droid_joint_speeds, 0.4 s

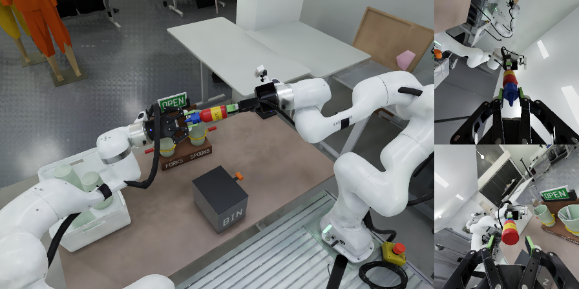R joints 86 -56 -58 -154 -43 187 41, 409 -87 403, 43 88 -20, 58 -44 -69, 72. L joints -126 -65 88 -115 -46 121 -24, 459 21 378, -40 -88 26, 72 -13 68, 36. Camera -182 337 982, 59 -38 -72, -54 -84 1

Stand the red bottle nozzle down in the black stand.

[0.08, 0.13, -0.05, 0.05, 0.02, 0.11, 0.02, 0.14, 0.00, 0.00, 0.00, 0.00, 0.00, 0.00, 0.00, 1.00]
